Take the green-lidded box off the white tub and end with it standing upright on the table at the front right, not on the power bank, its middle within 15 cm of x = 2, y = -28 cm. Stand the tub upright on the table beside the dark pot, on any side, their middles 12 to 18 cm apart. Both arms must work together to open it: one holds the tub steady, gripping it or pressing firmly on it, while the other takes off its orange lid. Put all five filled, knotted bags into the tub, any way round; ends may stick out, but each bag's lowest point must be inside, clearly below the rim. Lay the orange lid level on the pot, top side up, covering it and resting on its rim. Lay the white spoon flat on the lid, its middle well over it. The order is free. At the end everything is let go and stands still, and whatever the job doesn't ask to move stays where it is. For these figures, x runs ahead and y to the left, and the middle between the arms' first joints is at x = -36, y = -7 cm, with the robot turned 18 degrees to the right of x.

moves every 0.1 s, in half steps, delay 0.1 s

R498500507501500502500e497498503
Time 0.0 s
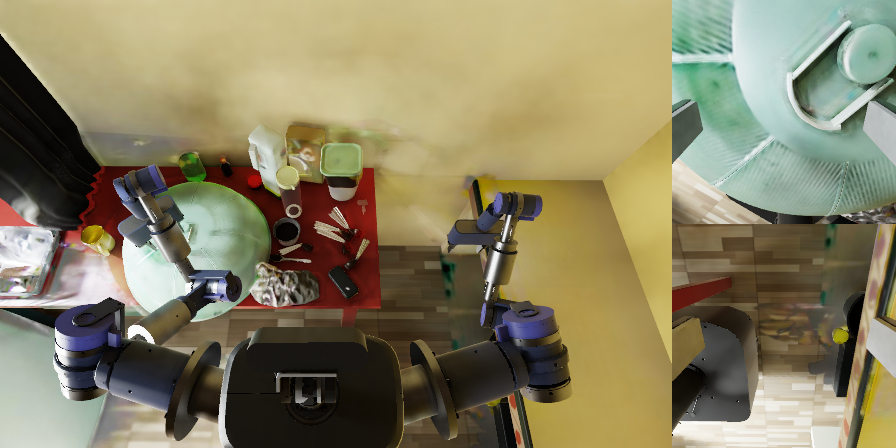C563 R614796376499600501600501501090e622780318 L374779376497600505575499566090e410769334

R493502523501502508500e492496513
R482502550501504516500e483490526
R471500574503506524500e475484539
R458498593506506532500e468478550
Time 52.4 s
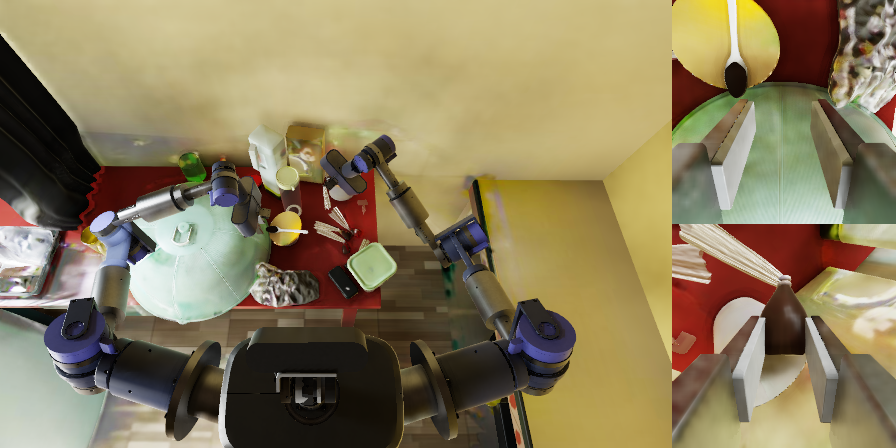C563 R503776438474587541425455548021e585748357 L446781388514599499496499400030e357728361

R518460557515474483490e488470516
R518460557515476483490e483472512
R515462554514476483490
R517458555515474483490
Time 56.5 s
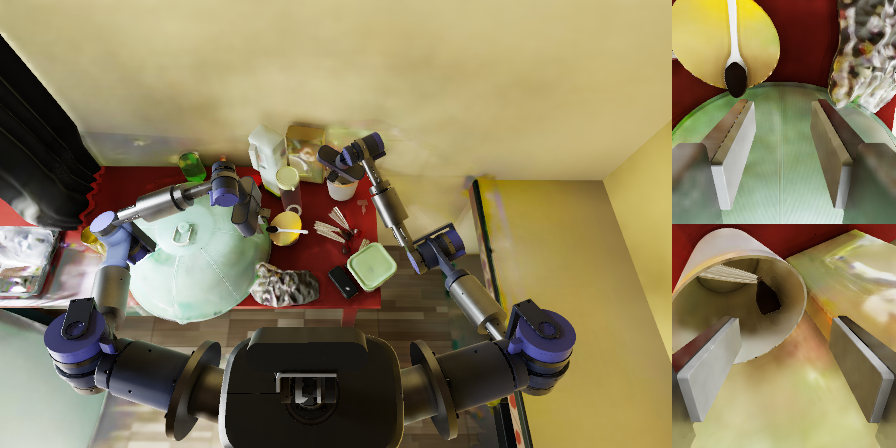C563 R505783448487587547413467537049e566748349 L446781388514599499496499400030e357728361

R499502498e499502498
R496508493497506503500e497502497
R491518486492516507500e492500496
R489526478488524510500e487500493
R485532471487528511500e482500489
R483538466483534512500e477498488
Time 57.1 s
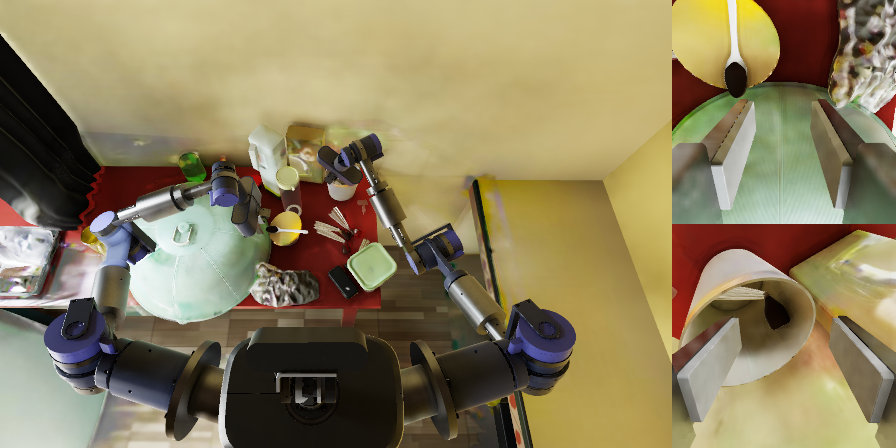C563 R504787445488590543423464554049e564748348 L446781388514599499496499400030e357728361

R481544460481538512500e475498487
R479544454480542510500e474498485
R477546448480544510500e472496484
R476546445480544509500e472498484
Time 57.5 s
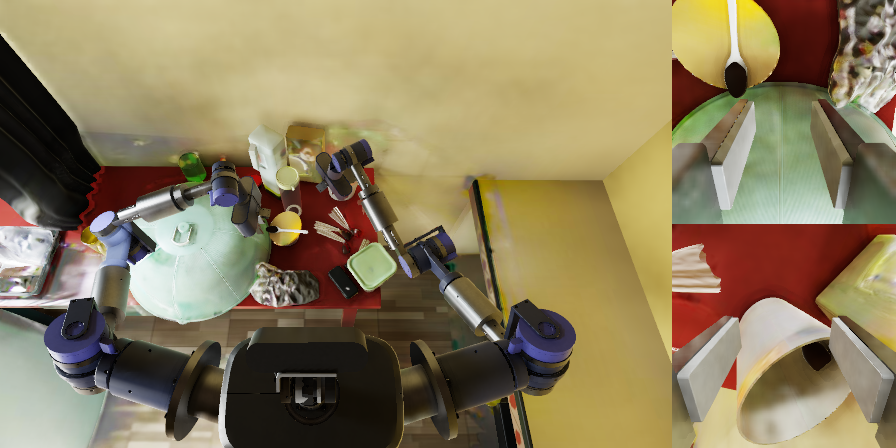C563 R500797436492594532448468579049e559747345 L446781388514599499496499400030e357728361

R478546442481546506500e472496484
R478544442483544505500e474496483
R478542442482542504500e476496483
R480538443484540503500e476494484
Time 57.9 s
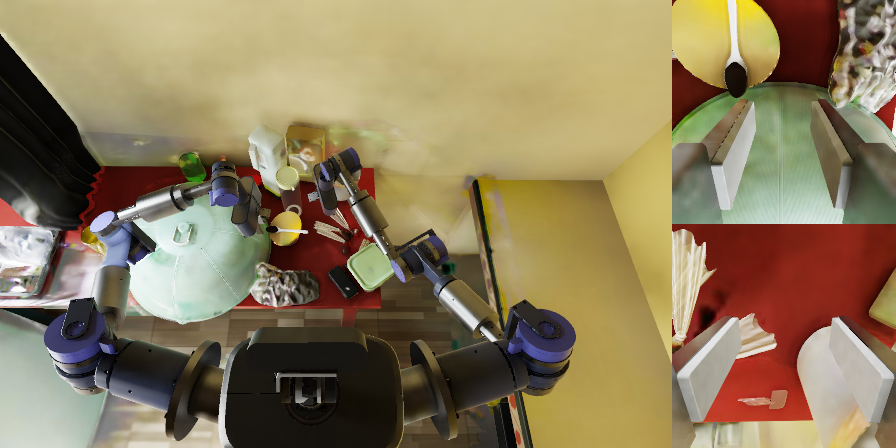C563 R495808422497598519484480597049e553747342 L446781388514599499496499400030e357728361

R484532449487536500500e478498484
R486528454489530499500e481496487
R488522462489524499500e486498490
R491516471494518500500e489498491
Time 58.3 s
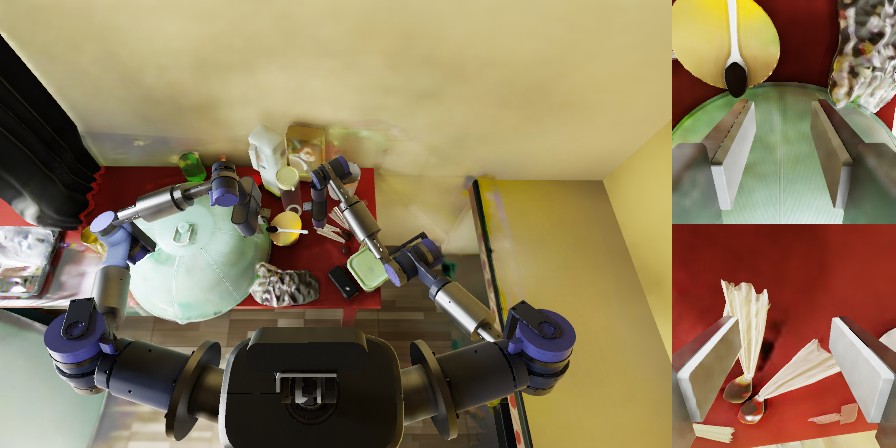C563 R492813414500599513503487599049e550746340 L446781388514599499496499400030e357728361

R495508483497510499500e494502494
R498502492e497500497
hold
hold
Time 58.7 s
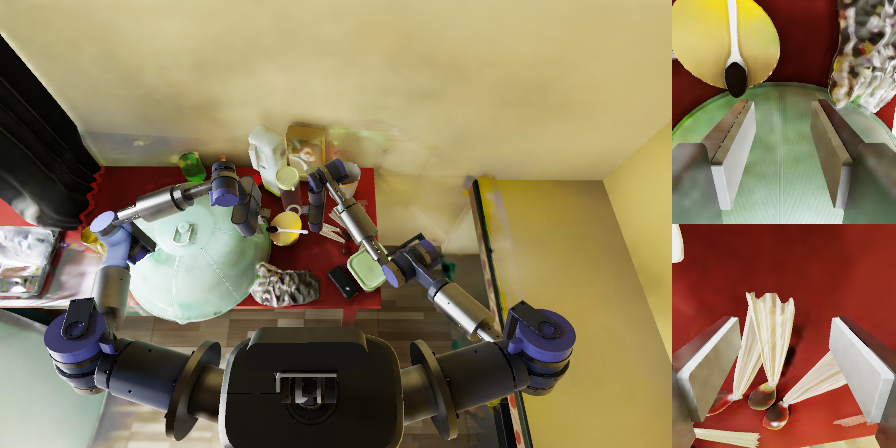C563 R492814412501599511508488599049e549746339 L446781388514599499496499400030e357728361

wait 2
R501518497e506508498
R505552494500498500500e513520496
R506560494e515522493
R507534496e507512496
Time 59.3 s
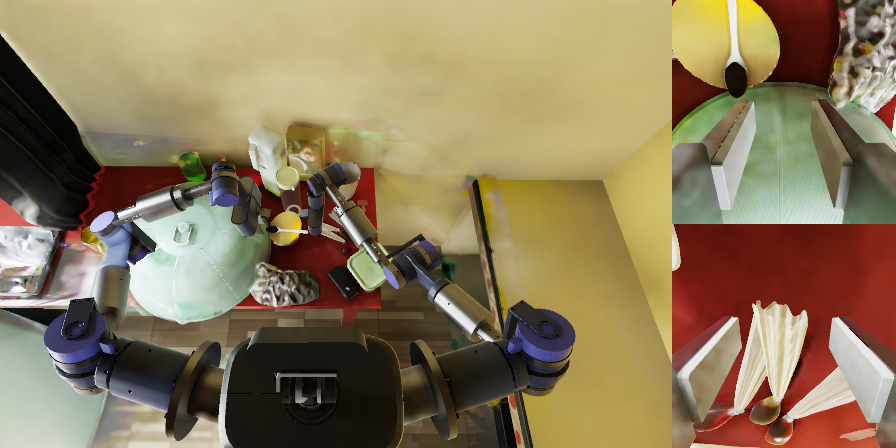C563 R492822410501599511506489599049e550748338 L446781388514599499496499400030e357728361

R502508499
hold
hold
hold
R500500500500500500460
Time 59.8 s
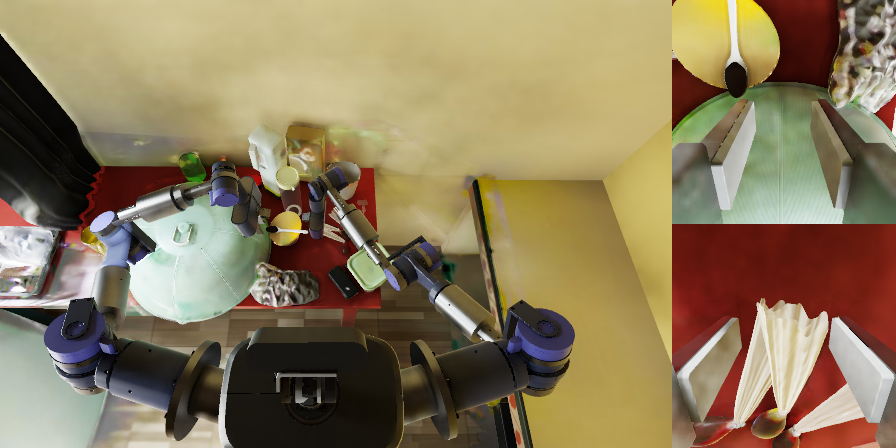C563 R492823410501599511506489599040e550749338 L446781388514599499496499400030e357728361

R500500500500500500460
R500500500500500500470
R500500500500500500475
R500500500500500500476
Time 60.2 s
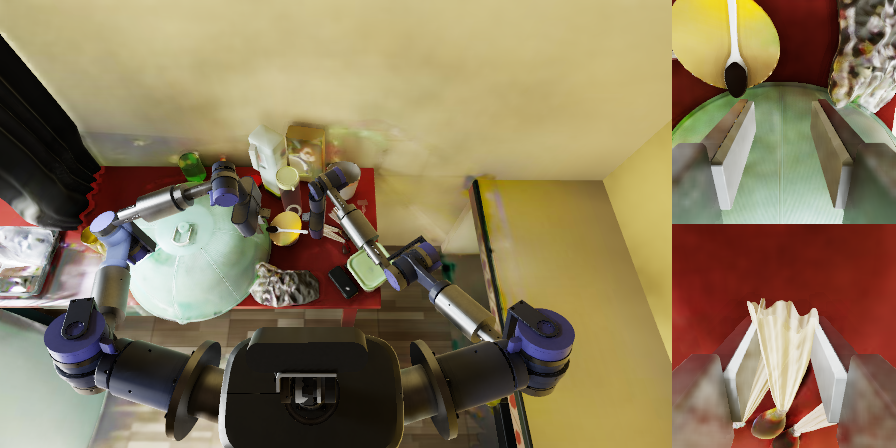C563 R492823410501599511506489599025e551749337 L446781388514599499496499400030e357728361

R500500500500500500477
R500500500500500500477
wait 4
R500454500501500510490
R498406501504502518490
R501394504506504525490
R502400506505502530490
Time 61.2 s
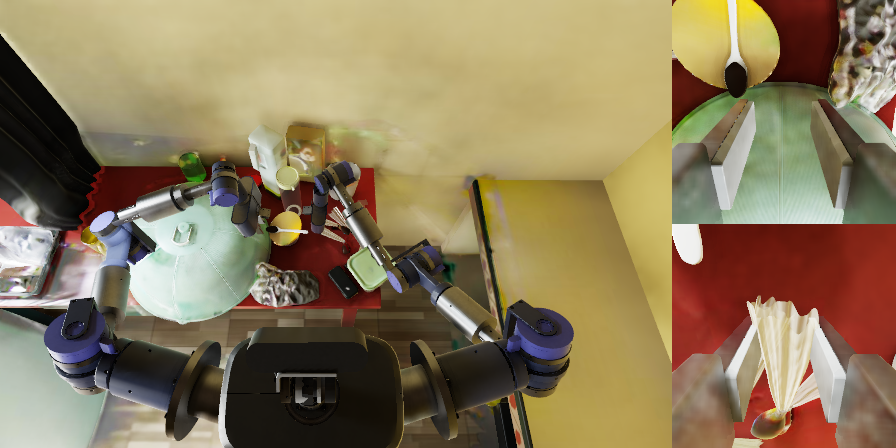C563 R491806411489598514509487599024e554753337 L446781388514599499496499400030e357728361

R512412524506502534490
R517420541506504534490e550518518
R525434559506506534490e555510527
R530440574507504536490
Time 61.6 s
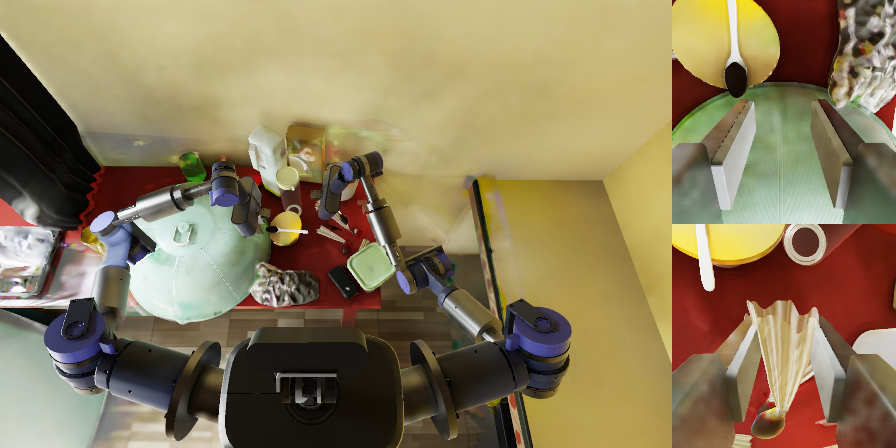C563 R494789418466592519515486598024e562757339 L446781388514599499496499400030e357728361

R531444578507504536490
R533444578507504536490
R532442580507504536490
R532442580507504536490
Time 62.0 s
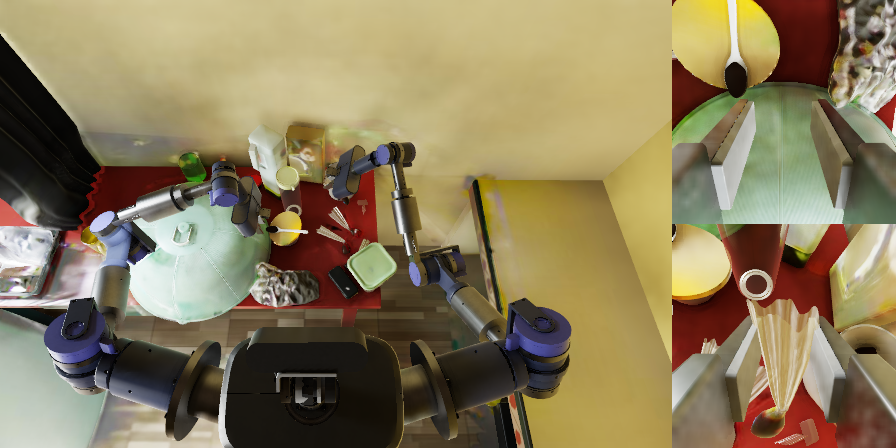C563 R500777435443579524521485597024e570756344 L446781388514599499496499400030e357728361

R533444578507504536490
R534442580507506536490
R532442580507506536490
R532442580507504536490
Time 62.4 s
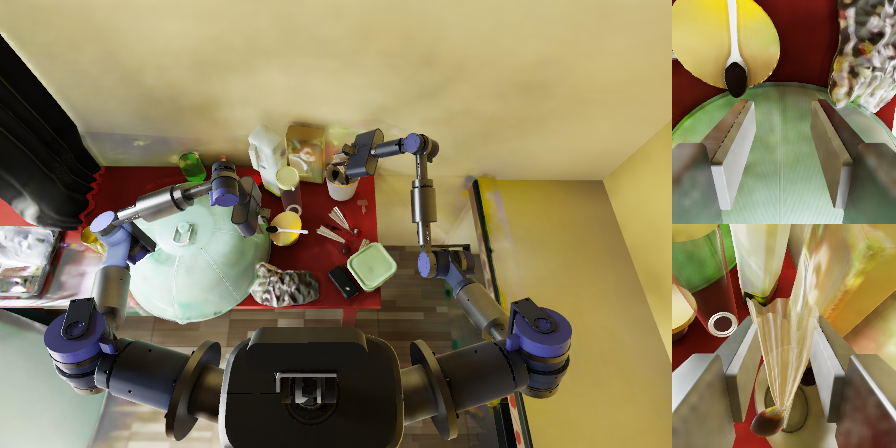C563 R506765451426560530527486595024e576753348 L446781388514599499496499400030e357728361

R519466546504502520490
R506488513
hold
hold
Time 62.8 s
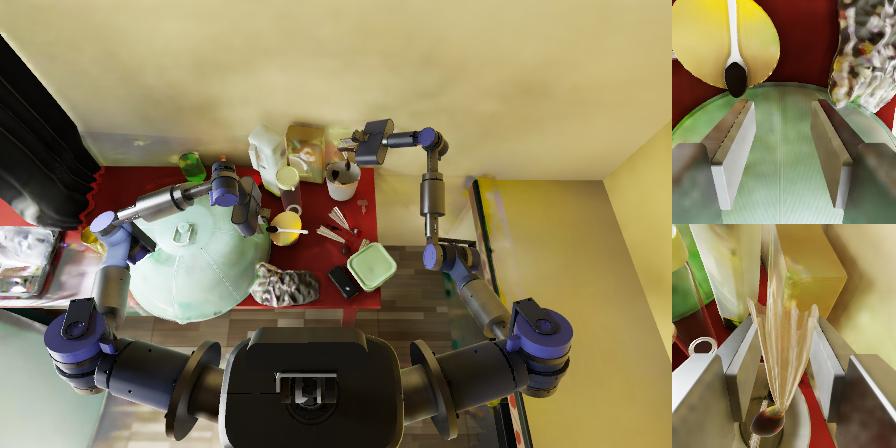C563 R510761458421553532530487595024e579752351 L446781388514599499496499400030e357728361

hold
R497542503e506510494
R494634506501498502490e517532480
R500710500498500501490e525548467
R508684491e522542470
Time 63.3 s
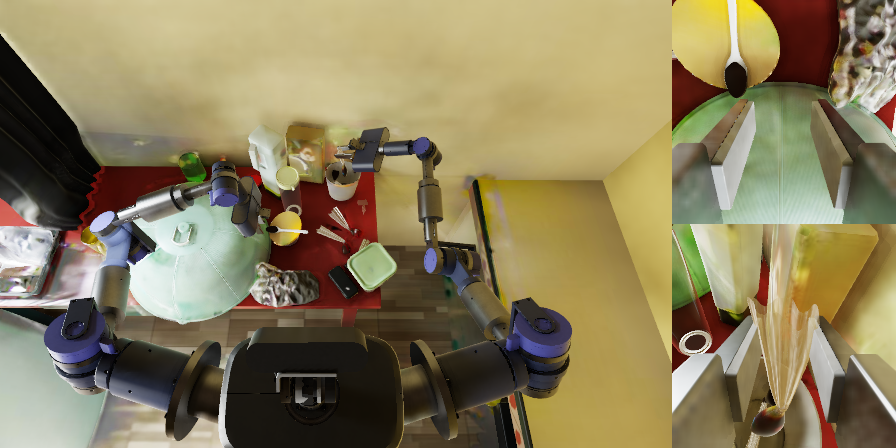C563 R508784459420552532529486595024e581755349 L446781388514599499496499400030e357728361

R506584492e510520484
R501514497
hold
hold
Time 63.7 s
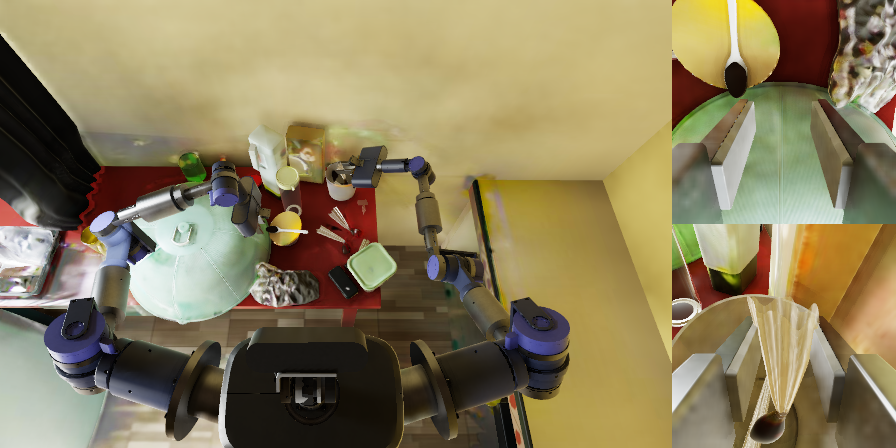C563 R509794458421552532530487595024e583758346 L446781388514599499496499400030e357728361

hold
R500502500499502498533
R500502500499502498533
R500500500500500500523
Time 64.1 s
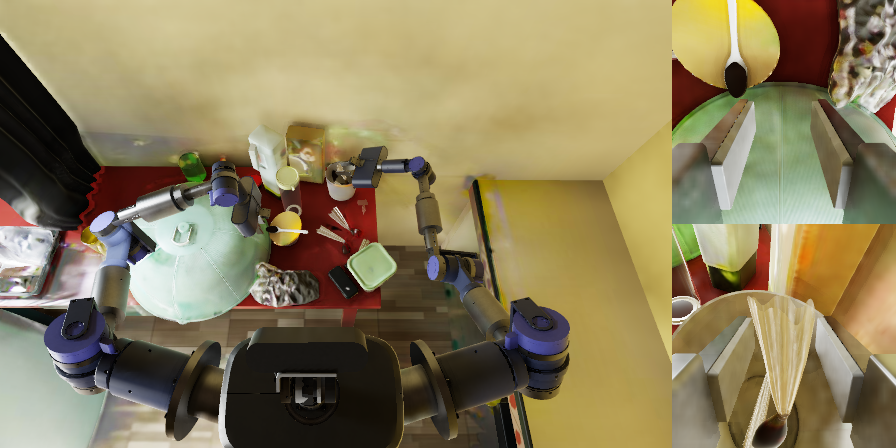C563 R509795458421553532530487595056e583759346 L446781388514599499496499400030e357728361

hold
hold
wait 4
R533470485
R566440471
